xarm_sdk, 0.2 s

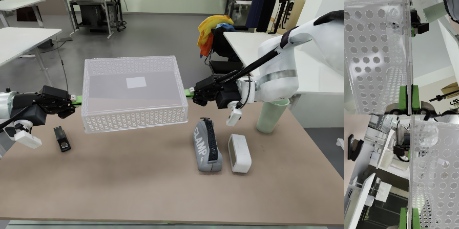R 456 -45 238, -19 98 0, -34 -7 94, 4. L 399 257 245, 20 -98 1, 34 6 -94, 4. Camera -62 3 566, 78 -1 -62, 0 -100 2
right.set_servo_cartesian([455.9, -45.2, 238.1, 89.9, 20.3, -169.2])
right.set_gripper_position(41)
left.set_servo_cartesian([398.7, 256.7, 244.6, -89.2, 20.3, -168.0])
left.set_gripper_position(42)

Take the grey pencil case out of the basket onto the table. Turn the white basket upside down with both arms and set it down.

right.set_servo_cartesian([460.5, -49.0, 242.1, 89.9, 9.6, -168.1])
right.set_gripper_position(2)
left.set_servo_cartesian([393.7, 250.5, 241.7, -89.9, 9.7, -167.7])
left.set_gripper_position(0)
